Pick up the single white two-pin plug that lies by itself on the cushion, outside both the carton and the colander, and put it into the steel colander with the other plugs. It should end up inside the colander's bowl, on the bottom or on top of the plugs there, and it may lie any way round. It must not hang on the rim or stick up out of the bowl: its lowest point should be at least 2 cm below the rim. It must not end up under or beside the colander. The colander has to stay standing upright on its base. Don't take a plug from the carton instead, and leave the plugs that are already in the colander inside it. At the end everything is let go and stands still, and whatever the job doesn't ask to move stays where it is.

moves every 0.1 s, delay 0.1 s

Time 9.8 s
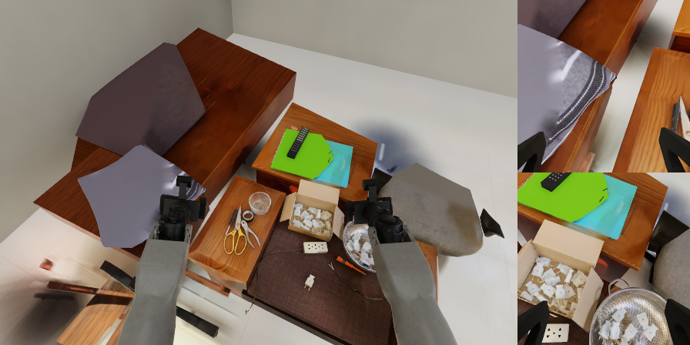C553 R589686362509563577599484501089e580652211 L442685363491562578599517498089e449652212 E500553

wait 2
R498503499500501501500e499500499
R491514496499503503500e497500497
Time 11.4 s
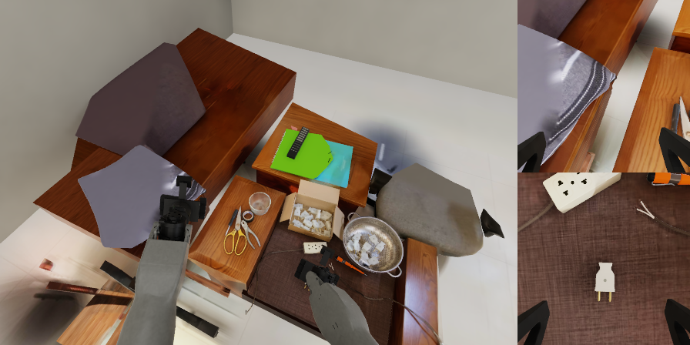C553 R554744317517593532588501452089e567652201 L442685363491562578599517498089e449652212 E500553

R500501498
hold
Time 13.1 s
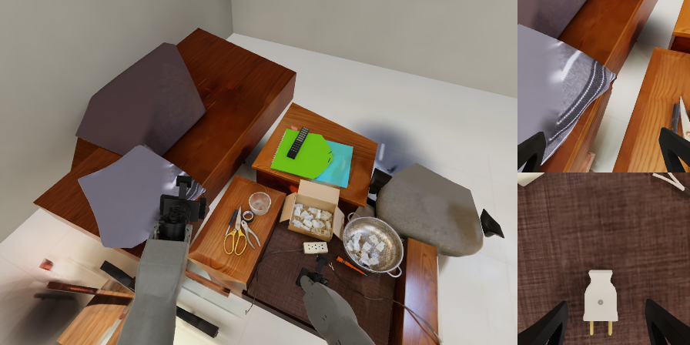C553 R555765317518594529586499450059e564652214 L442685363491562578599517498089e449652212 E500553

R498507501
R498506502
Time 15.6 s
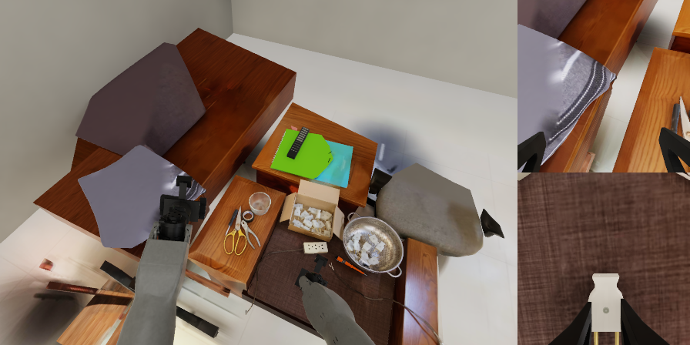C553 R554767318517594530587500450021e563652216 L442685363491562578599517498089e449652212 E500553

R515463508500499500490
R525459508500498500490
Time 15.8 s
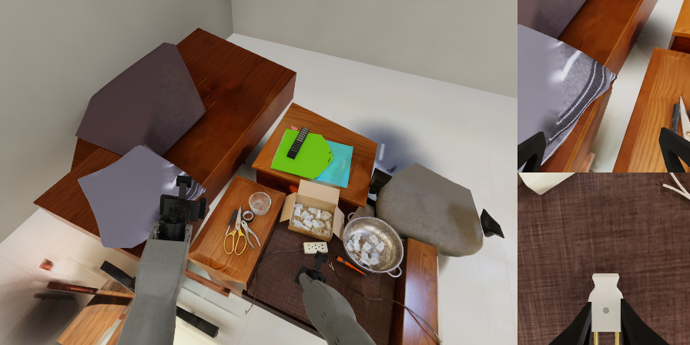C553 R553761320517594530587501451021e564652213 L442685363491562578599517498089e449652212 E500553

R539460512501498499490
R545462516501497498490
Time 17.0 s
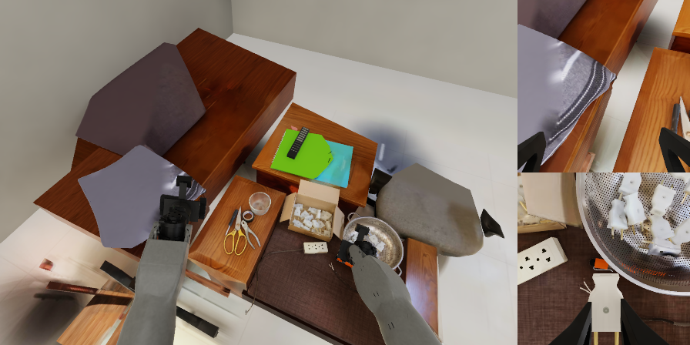C553 R589738336516593534591500458021e585651215 L442685363491562578599517498089e449652212 E500553

R533503516e532492520
R529499513e529493515
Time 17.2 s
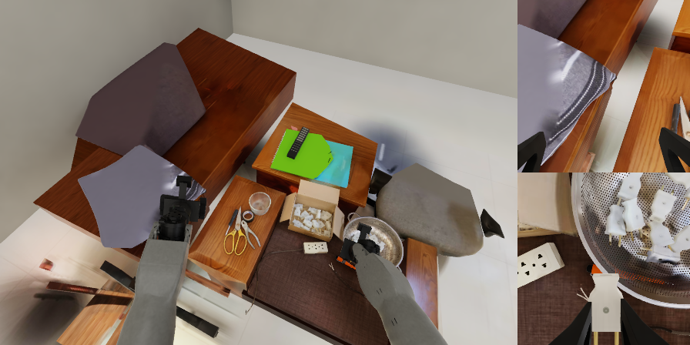C553 R591740337513593534592502460021e588651218 L442685363491562578599517498089e449652212 E500553

R535501515501499497490
R533509515
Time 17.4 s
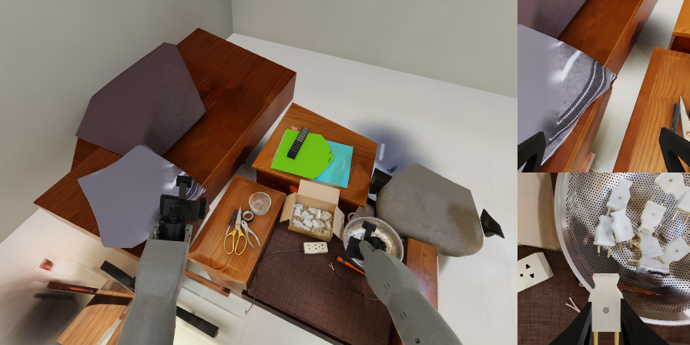C553 R599740341514593534592500461021e594649222 L442685363491562578599517498089e449652212 E500553

R532514516500498499490
R524507511
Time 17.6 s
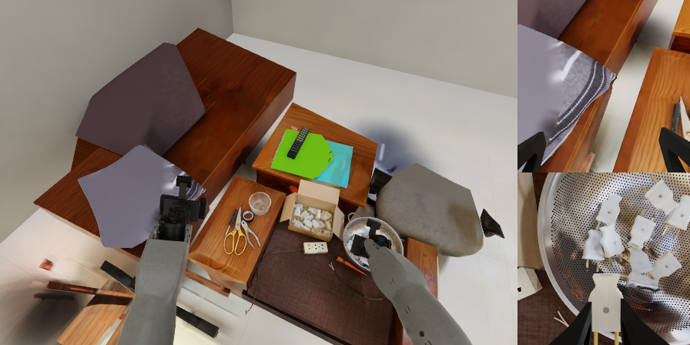C553 R602743342513593534592501462021e597648225 L442685363491562578599517498089e449652212 E500553

R523511511500499499490
R523520512e511492526
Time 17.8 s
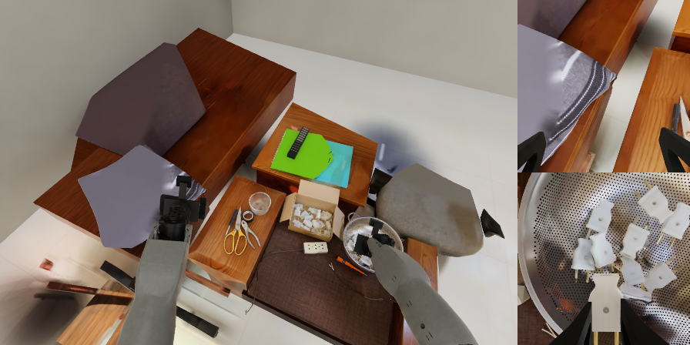C553 R606745344513593535593501463021e598647228 L442685363491562578599517498089e449652212 E500553

R525525512500498499490e509491531
R522513510
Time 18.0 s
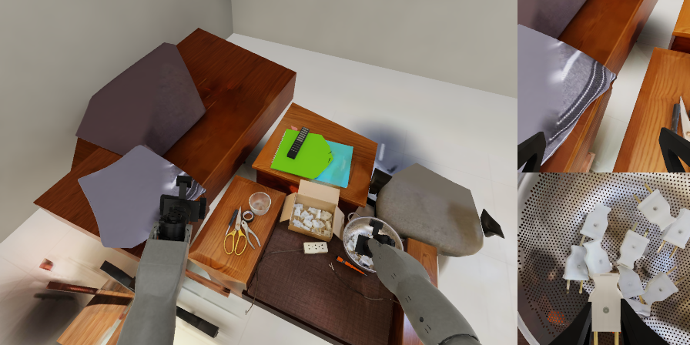C553 R608751346512593535594501465021e599646233 L442685363491562578599517498089e449652212 E500553

R518510509
R509513506
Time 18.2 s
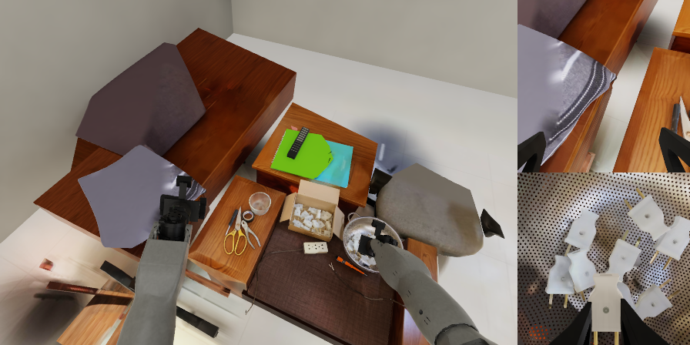C553 R613754347513593535594500465021e600645237 L442685363491562578599517498089e449652212 E500553

R506515504
R502513503
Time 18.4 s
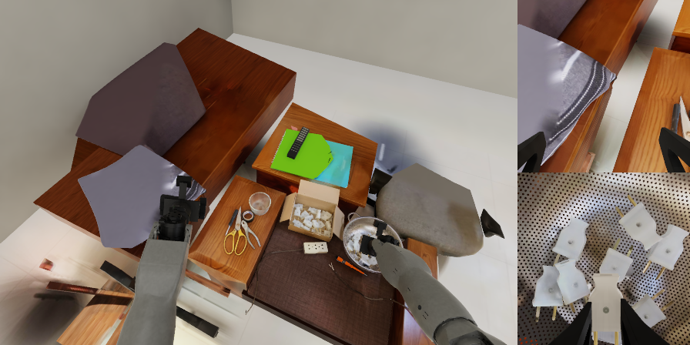C553 R615757348513593535594500465021e600644240 L442685363491562578599517498089e449652212 E500553

R502510503
R502507504
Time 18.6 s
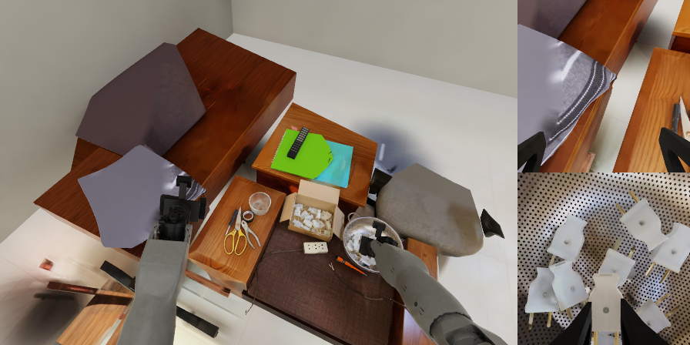C553 R615759348513593535594500465021e599644243 L442685363491562578599517498089e449652212 E500553

R502506503500499500490
R502505503
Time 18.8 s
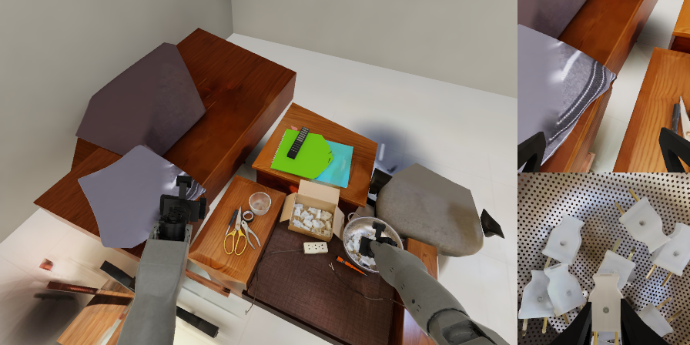C553 R616761349513593535594500465021e598643245 L442685363491562578599517498089e449652212 E500553

R503505503
R503507502
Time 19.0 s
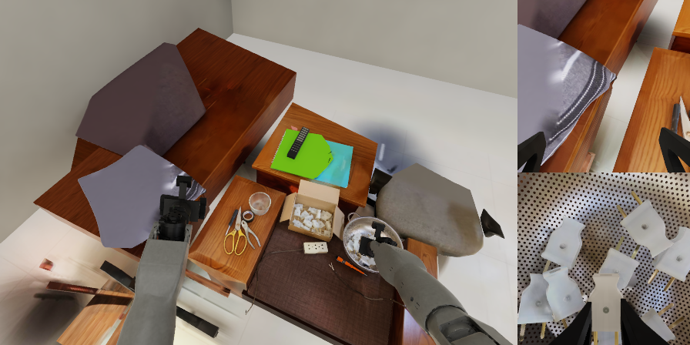C553 R616762350513592536594500466021e597643247 L442685363491562578599517498089e449652212 E500553

R500506499
hold
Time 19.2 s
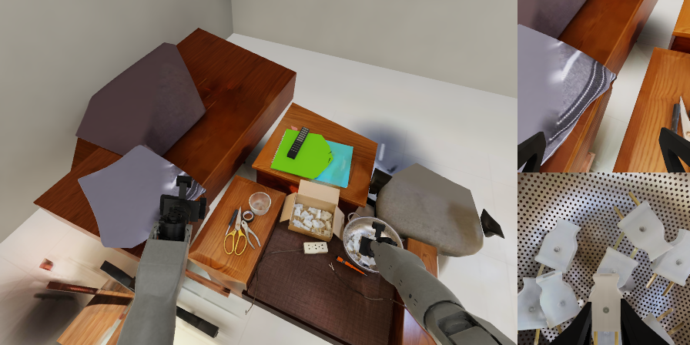C553 R617763350513593536594500466021e597642249 L442685363491562578599517498089e449652212 E500553

hold
hold
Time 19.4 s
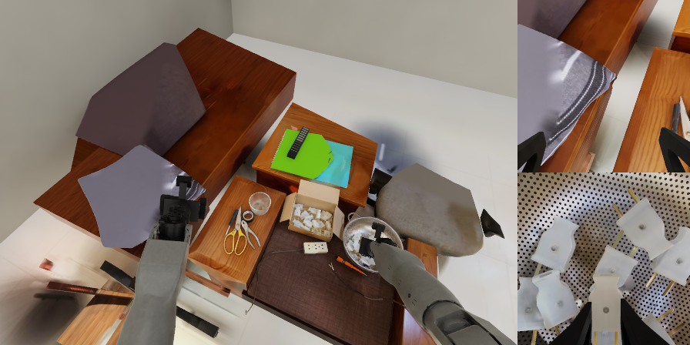C553 R617764349513593536594500466021e596642249 L442685363491562578599517498089e449652212 E500553

hold
R500499500500500500525
R500499500500500500525
R500500499500500500521
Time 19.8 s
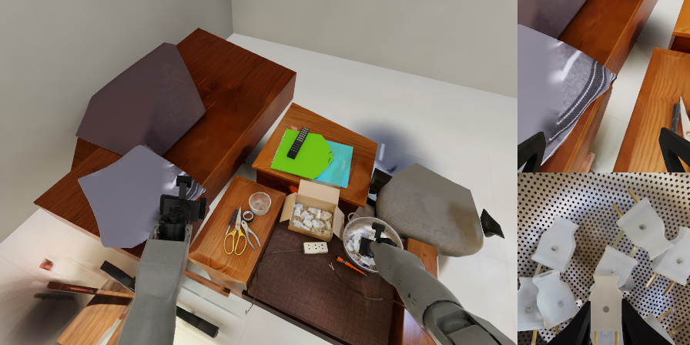C553 R617764349513593535594500466032e596642249 L442685363491562578599517498089e449652212 E500553

R500499500500500500505
hold
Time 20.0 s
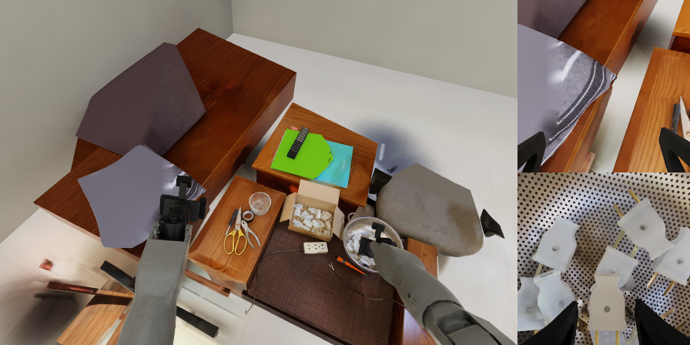C553 R617764349513593536594500466044e596642249 L442685363491562578599517498089e449652212 E500553

hold
hold
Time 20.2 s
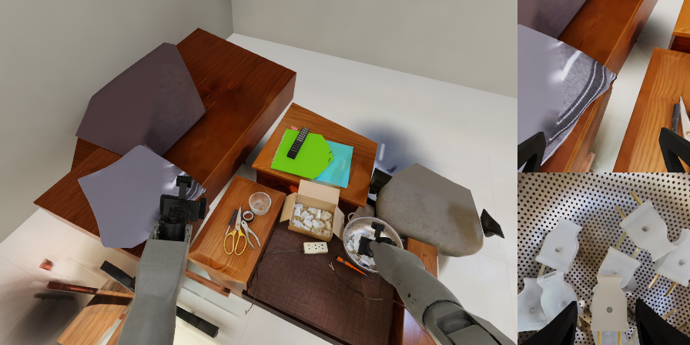C553 R616763350513593536594500466044e596642249 L442685363491562578599517498089e449652212 E500553

R500485499
R500470497
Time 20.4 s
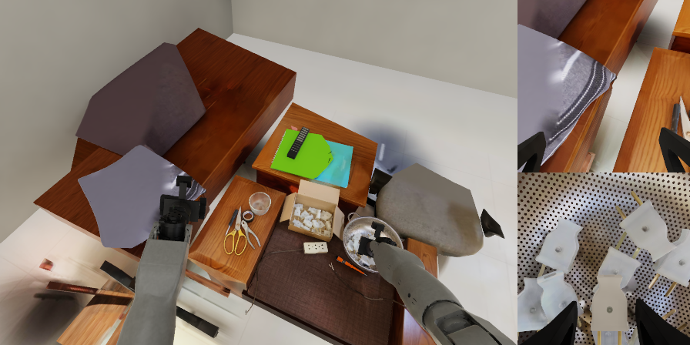C553 R616762350513593535594500466044e597642248 L442685363491562578599517498089e449652212 E500553

R500460494504500499500
R506472490503500498500
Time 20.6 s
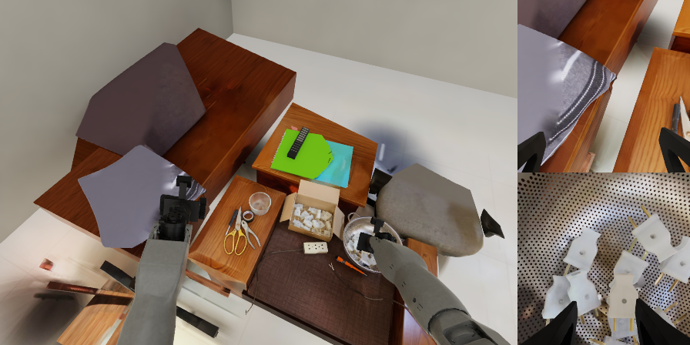C553 R614752352513591539594501466044e601644240 L442685363491562578599517498089e449652212 E500553

R503467487505499498500
R501454488508500496500
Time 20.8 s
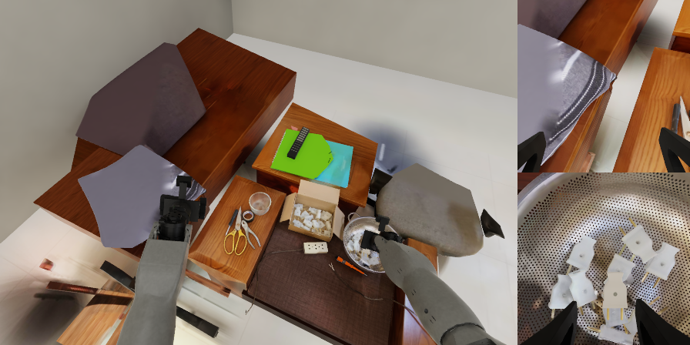C553 R616747349515590540594500466044e604644232 L442685363491562578599517498089e449652212 E500553

R496441491513499496500
R499464491508500497500
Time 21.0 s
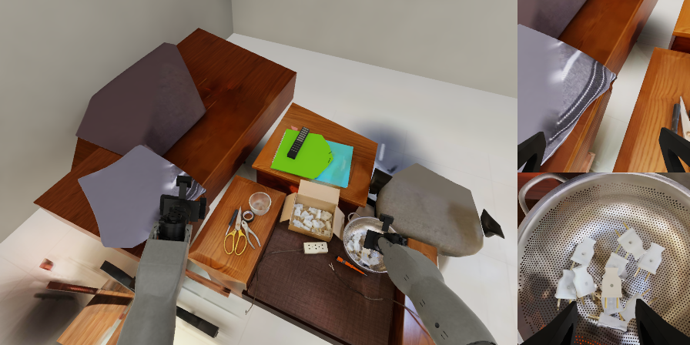C553 R615738349516587546594500466044e606645226 L442685363491562578599517498089e450652212 E500553

R501490492
R503504494
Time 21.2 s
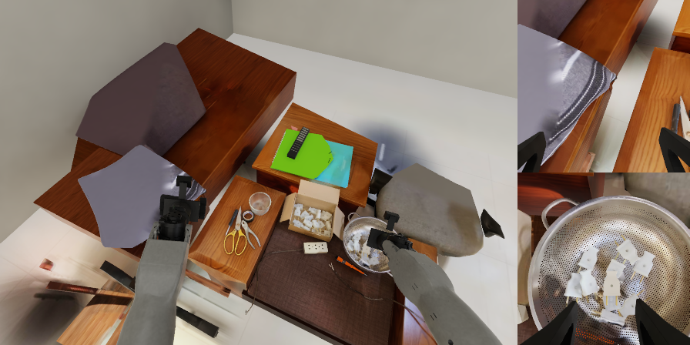C553 R615731348518584551594500466044e609644220 L442685363491562578599517498089e450652212 E500553

hold
hold
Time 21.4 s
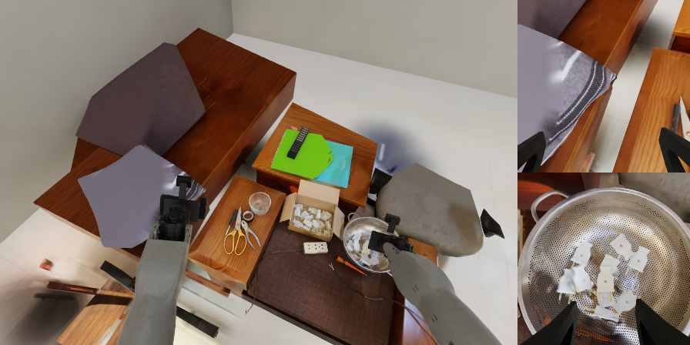C553 R616733346519585550594500466044e609644219 L442685363491562578599517498089e450652212 E500553

hold
hold
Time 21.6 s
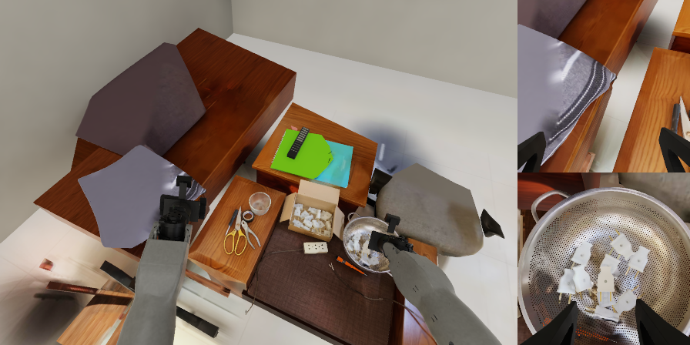C553 R616733346518585550594500466044e609644219 L442685363491562578599517498089e450652212 E500553

hold
hold
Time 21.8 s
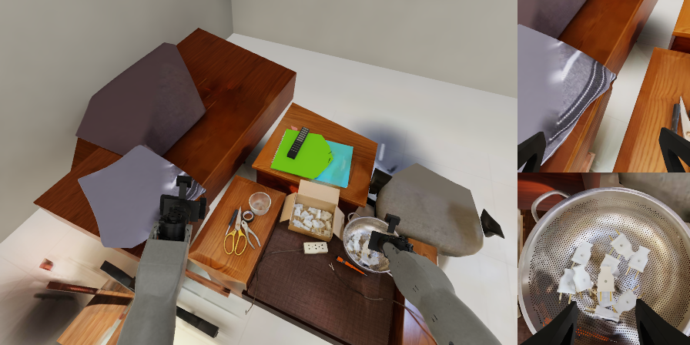C553 R616733346518585550594500466044e609644219 L442685363491562578599517498089e450652212 E500553

hold
hold
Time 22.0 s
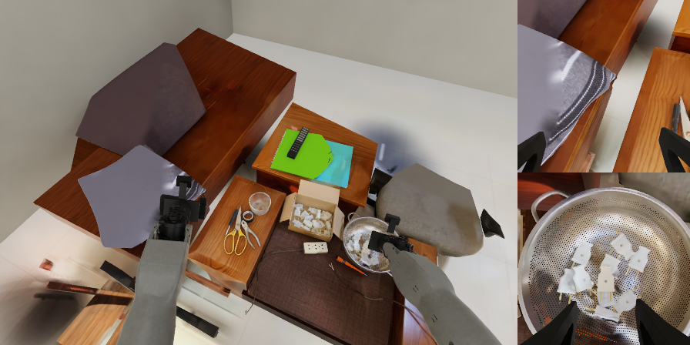C553 R616733346518585550594500466044e609644219 L442685363491562578599517498089e450652212 E500553

hold
hold
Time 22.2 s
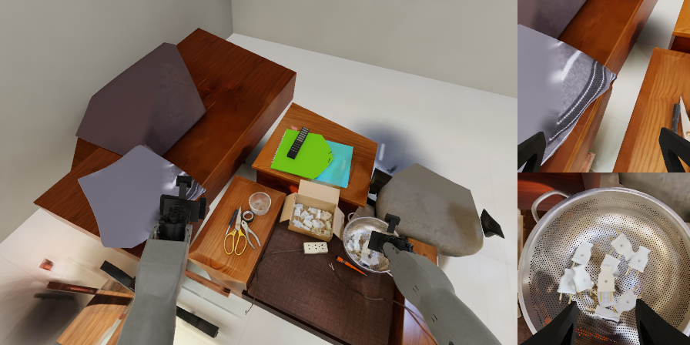C553 R616733347518585550594500466044e609644219 L442685363491562578599517498089e450652212 E500553

hold
hold
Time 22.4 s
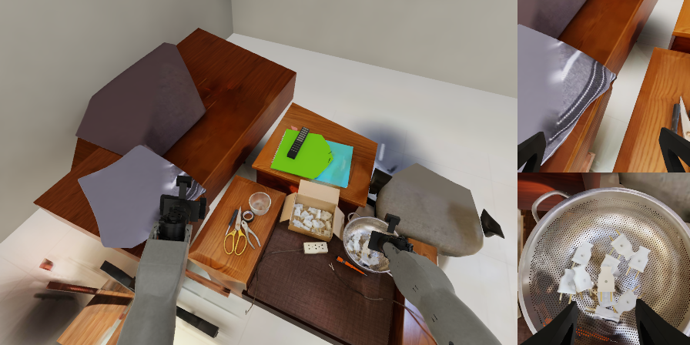C553 R616733347518585550594500466044e609644219 L442685363491562578599517498089e450652212 E500553

hold
hold
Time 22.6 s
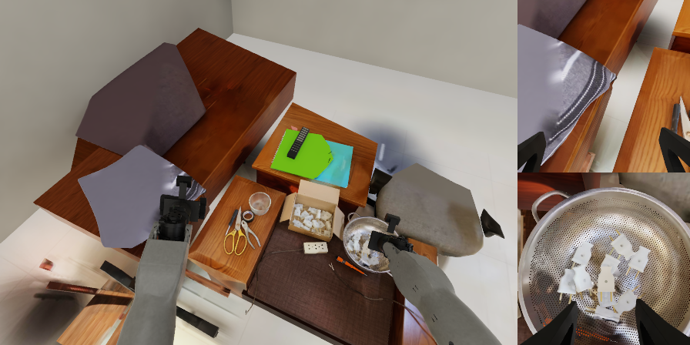C553 R616733347518585550594500466044e609644219 L442685363491562578599517498089e450652212 E500553

done
